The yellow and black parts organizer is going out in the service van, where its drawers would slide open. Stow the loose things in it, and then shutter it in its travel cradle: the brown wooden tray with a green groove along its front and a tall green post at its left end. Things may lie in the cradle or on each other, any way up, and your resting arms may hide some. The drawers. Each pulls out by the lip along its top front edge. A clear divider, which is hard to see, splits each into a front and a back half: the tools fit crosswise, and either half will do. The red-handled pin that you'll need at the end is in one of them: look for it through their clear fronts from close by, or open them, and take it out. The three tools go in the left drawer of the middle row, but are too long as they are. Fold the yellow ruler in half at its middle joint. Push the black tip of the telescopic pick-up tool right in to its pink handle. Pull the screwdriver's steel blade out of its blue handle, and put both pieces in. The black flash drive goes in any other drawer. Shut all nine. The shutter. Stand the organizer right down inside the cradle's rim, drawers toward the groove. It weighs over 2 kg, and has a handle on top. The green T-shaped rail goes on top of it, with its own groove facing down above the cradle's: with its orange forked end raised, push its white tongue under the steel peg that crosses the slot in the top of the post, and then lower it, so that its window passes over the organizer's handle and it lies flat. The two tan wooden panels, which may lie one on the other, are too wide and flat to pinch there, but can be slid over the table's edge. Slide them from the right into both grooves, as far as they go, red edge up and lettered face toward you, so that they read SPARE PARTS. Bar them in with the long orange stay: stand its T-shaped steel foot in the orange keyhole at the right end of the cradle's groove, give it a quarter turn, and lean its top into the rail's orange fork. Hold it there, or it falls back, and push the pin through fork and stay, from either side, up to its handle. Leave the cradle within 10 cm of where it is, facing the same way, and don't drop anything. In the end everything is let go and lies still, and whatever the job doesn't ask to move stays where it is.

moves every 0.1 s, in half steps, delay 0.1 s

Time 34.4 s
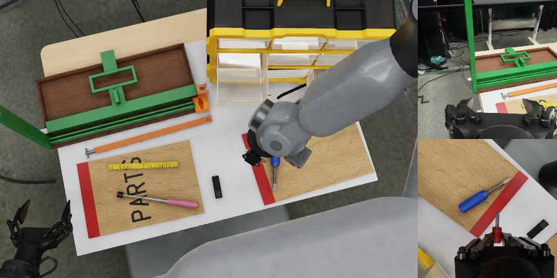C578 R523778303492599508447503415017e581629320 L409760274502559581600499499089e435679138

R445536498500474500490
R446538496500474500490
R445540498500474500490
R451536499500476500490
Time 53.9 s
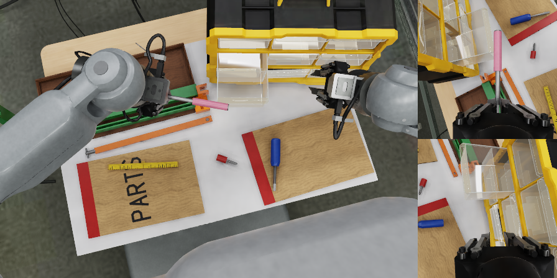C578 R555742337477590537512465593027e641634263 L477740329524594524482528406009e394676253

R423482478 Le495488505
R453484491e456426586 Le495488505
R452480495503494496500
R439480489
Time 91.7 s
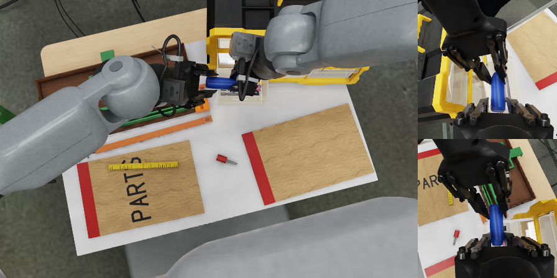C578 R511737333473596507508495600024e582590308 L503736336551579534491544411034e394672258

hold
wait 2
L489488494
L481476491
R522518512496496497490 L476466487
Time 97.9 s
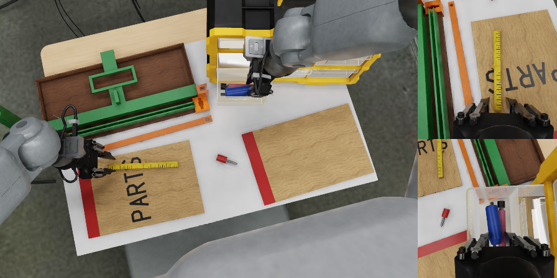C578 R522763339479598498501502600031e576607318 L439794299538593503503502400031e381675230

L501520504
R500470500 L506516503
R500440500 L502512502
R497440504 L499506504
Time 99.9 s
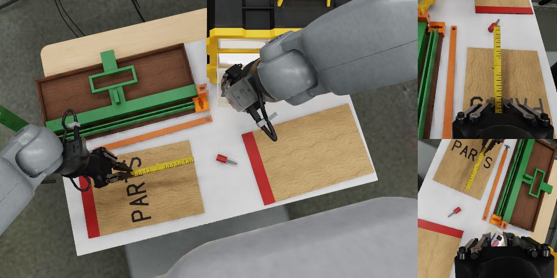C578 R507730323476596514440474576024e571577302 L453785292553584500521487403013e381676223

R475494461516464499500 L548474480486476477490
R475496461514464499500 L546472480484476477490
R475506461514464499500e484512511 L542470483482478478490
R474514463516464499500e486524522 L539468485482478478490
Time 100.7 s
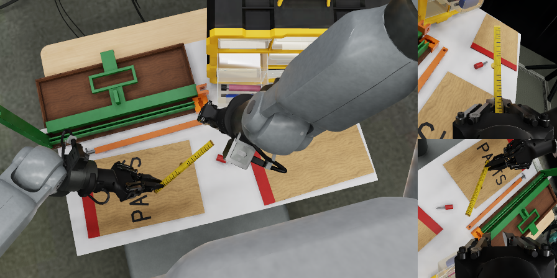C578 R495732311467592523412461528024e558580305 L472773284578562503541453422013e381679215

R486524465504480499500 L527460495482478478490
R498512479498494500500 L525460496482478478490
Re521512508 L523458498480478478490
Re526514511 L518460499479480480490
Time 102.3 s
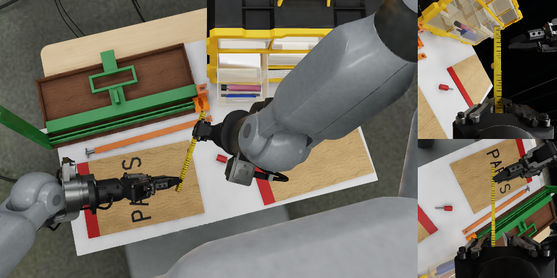C578 R493736306465591523409461516024e560588311 L484752283593531519536415461013e381679205

Re511506504 L500494502
Le495492505
Le495492505
hold
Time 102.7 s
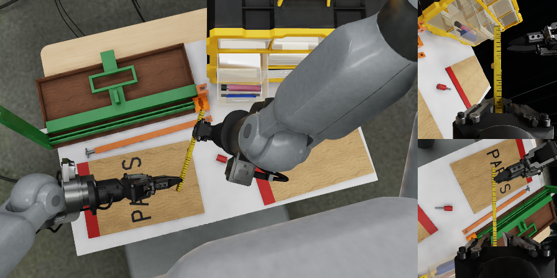C578 R493736306465591523409461516024e562589311 L484751283594530519535414463013e381679205

hold
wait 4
R495516505499502504500
R492532509499504506500
R496536511
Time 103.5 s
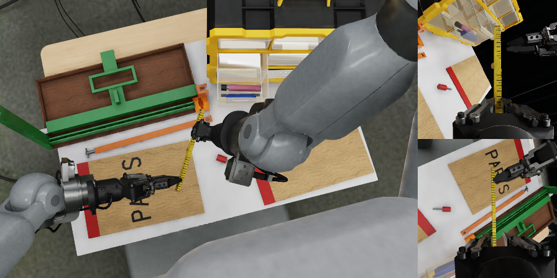C578 R492738306463590523410459516024e561591313 L484751283593530519535414463013e381678205

R494530509
R493518507
R493512505
R495506505500500500475 Le494492509
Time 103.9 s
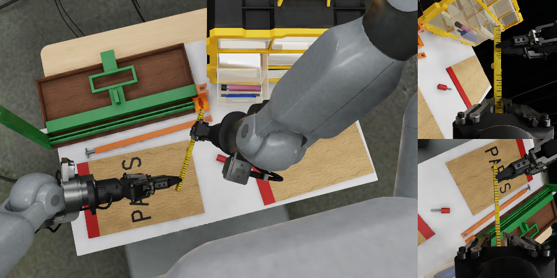C578 R491743307463590523410459517024e560596315 L484751283593530520535414463013e381678205

R497502506500500500475 Le494492509
R497500504500500500485
R502500502500500500494
R501500504500500500494
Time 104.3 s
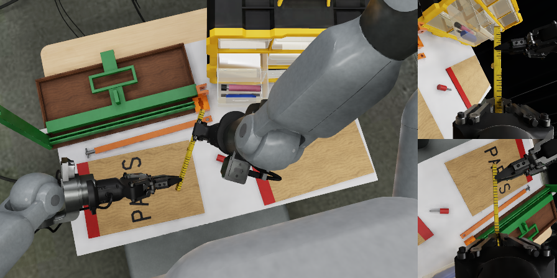C578 R491743307463590522411459517006e560597316 L484751284593530520535414463013e380677206

R501500504500500500494
R499500504 L498502500500500500539
R499500504 L498502500500500500539
R501500504 L500500500500500500533
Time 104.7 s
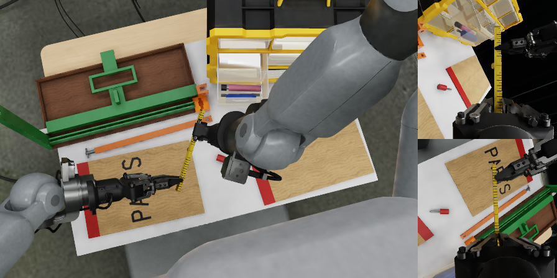C578 R491743307463590522411459517006e560597316 L484751283593530520535414463028e380677206

R501500504 L500500500500500500514
R499500504
R499500504
R499500504
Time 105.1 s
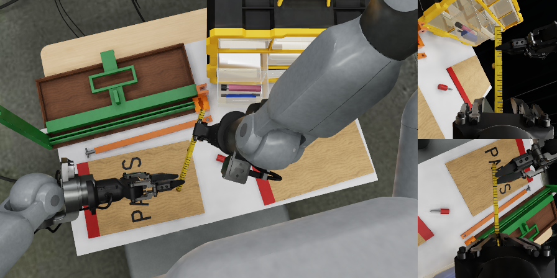C578 R491743307463590522411459517006e560597316 L484751284593530520536414463050e380677207

R499500504
R499500504 L505514505500502502500
R499500504 L510528510499504506500
L497548518
L480560523
L476554518
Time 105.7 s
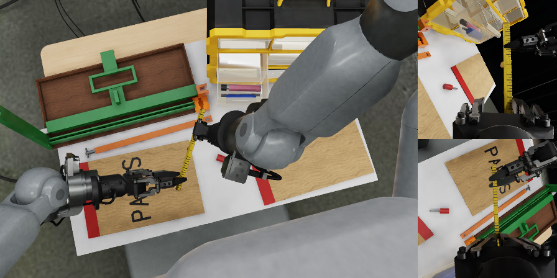C578 R491743307463590522411459517006e560597316 L484757286593532518536415462050e382681210

L482546531
L487544548
L490536545
L493526550
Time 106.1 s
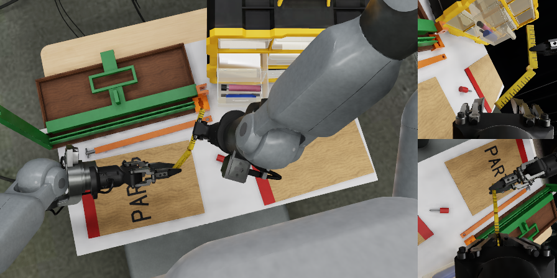C578 R491743307463590522411459517007e560597316 L481766293593532518537415463050e387686216

L499522561
Re510506502 L502514555
Re510506502 L508500554
L516492560
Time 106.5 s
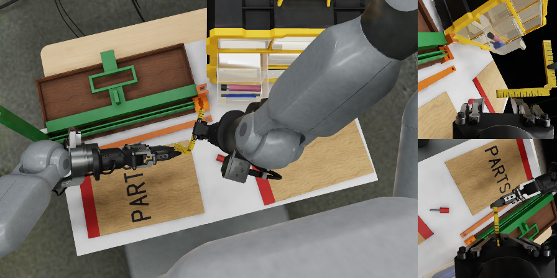C578 R491743308463590522410459517007e560597316 L481770303593533518537415463050e391690225

L517486554e512498547
L520472544e503490537
L525464541
L530460534
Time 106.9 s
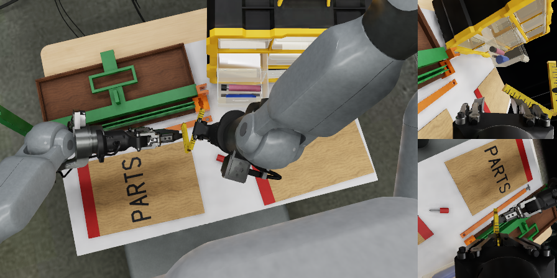C578 R491743307463590522411459517007e561597316 L484766313592534518538415464050e393690232

L529458521
L523462510
L523460508e485478514
L519468506e485474518
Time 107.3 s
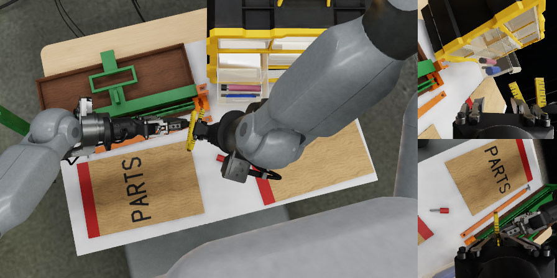C578 R491743307463590522411459517007e561597316 L489759318593533518538415464050e393689234

L514476501
L511480496
L509484496
L509486496
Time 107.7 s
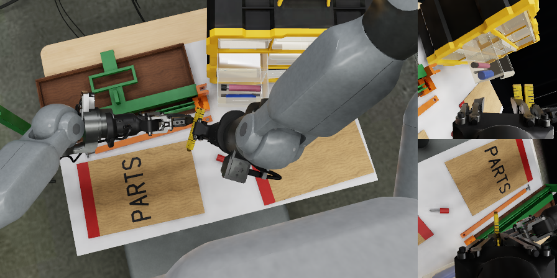C578 R491743307463590522411459517007e561597316 L491754318593533518538415463050e391685236

L507492497e492484511
L505494497e492484513
L502500498
L502504502
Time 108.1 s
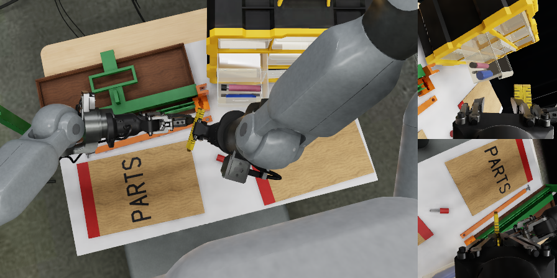C578 R491743307463590522411459517007e561597316 L491754318593533518538415463050e390683237

L499508504
L499508504
L500506502e498488514
Le498488514
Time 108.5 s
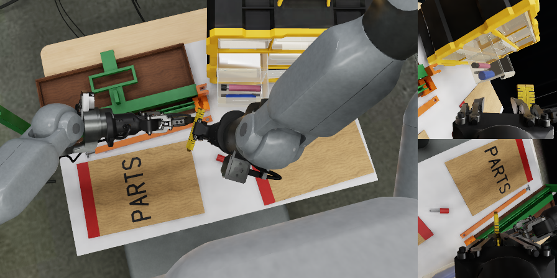C578 R491743307463590522411459517007e561597316 L490755319593533518537415463050e390684238

hold
hold
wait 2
L472494497
L442490494
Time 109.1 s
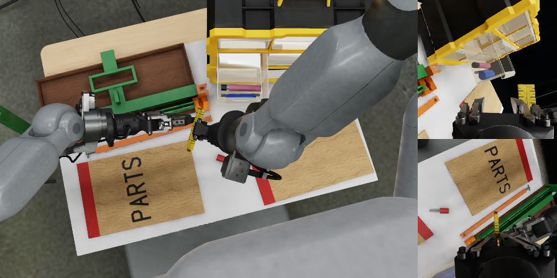C578 R491743307463590522411459517007e561597316 L490755318593532518537415463050e389682239

L450498497
R517494505496514497494 L480530488508506514490
R535486508491530494494 L494554475514516525490
R537480509489536494494 L491562474515518529492e498484520
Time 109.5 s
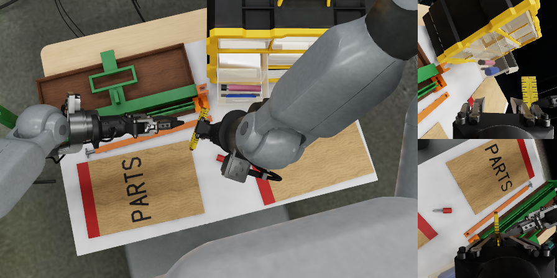C578 R494743308466591523411461525007e562597316 L482758316591538516541419458046e387679238

R534480512489536494494e523474486 L486558477517518528500e498484520
R532484516489534496494e511470484 L482558476517520528500
R529484521492534497494 L478556478518520526500
R527488529492536499494 L475550481518520526500
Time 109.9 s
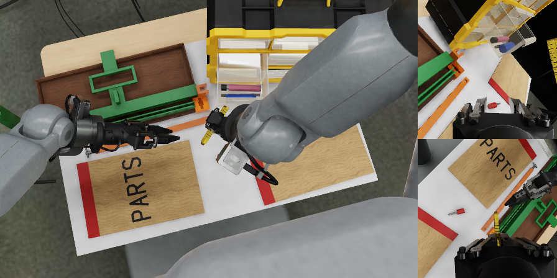C578 R501741309475594522418468547007e567594314 L479769312584553511549433445042e387677241

R521490532489536502494e511478486 L471550482518520526500
R521492538491538503494e499470484 L468544486518522524500
R524490545494536499494 L464544485518524524500
R521492538492536501494 L459540489520524522500
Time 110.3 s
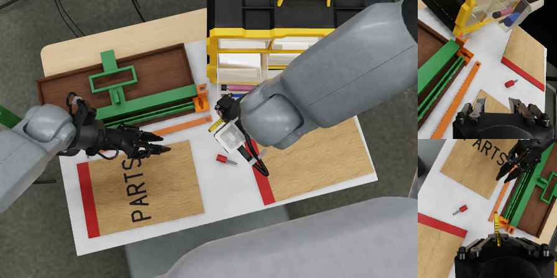C578 R507739315483596520436473572007e571590311 L471780309573568506549453427042e386674243

R519492540491536503494e502480488 L457538488518522522500
R519494542489536502494e490474486 L455534488518524522500
R521494551492536501494 L453532489519526520500e495496495
R515498552493536505494 L451528491519524520500e495496493
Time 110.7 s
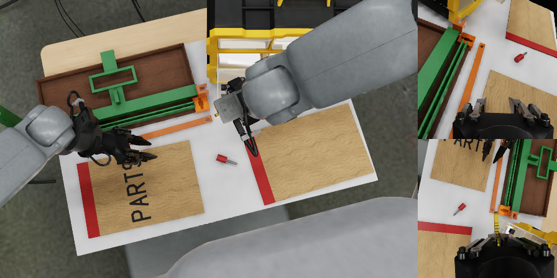C578 R512739322487598516458480588007e572588310 L462788307563578504540472413042e385672244

R511502551491536506494e503496496 L451526491517524517500
R511504549489536506494e492494499 L449522491517528517500
R514502557491534504494 L447520492517528517500
R510504559491536506494 L466510496510514510500
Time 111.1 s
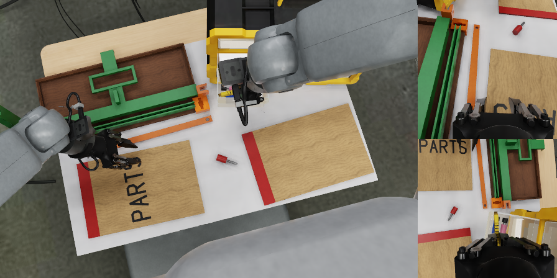C578 R515739331487598512483486597007e574588309 L452793306552585503525488404042e384670244

R508506556488536508494 L492502499
R504514533493522505494e489506506
R501518514500508502494e472502507
R502540502
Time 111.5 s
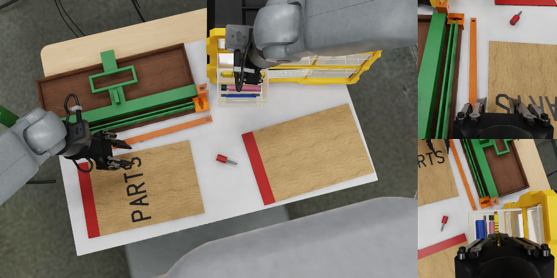C578 R516741340484598509503491600007e576591310 L449794305550586504521492403042e384669244

R501552504
R502554502
R502532502
R500526502
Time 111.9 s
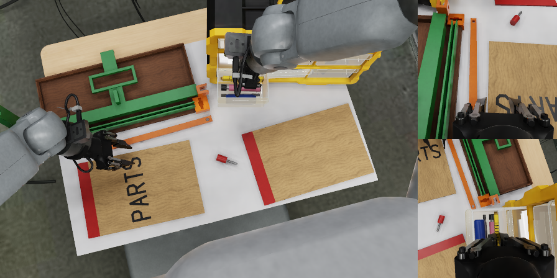C578 R516750341485598509503491600007e571596314 L449794305550586504521492403042e384669244

R499524504
R500526502
R499522504
R499518504
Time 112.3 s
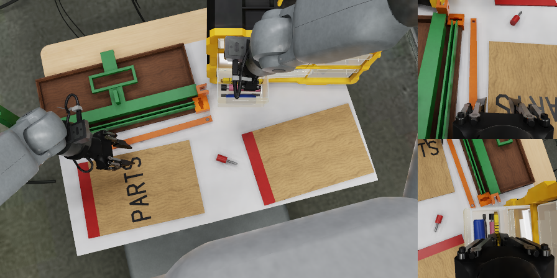C578 R516754341485598509503491600007e570600316 L449794305550586504521492403042e384669244

R498514502
R498514502
R498514502
R497514504
